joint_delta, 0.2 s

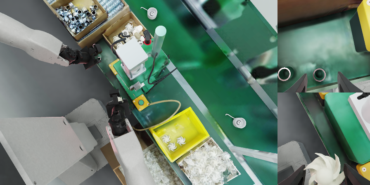R joints -39 -46 81 126 -65 -52 -24, 348 29 122, 24 48 -85, 89 -45 0, 51. L joints 26 77 -76 -122 86 13 -37, 385 297 44, 52 -11 -85, -19 -98 1, 41. Camera 397 -85 1117, 6 9 -99, 82 -58 -1

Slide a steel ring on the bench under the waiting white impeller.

R522666508424406481326458 L460567475455440401509501
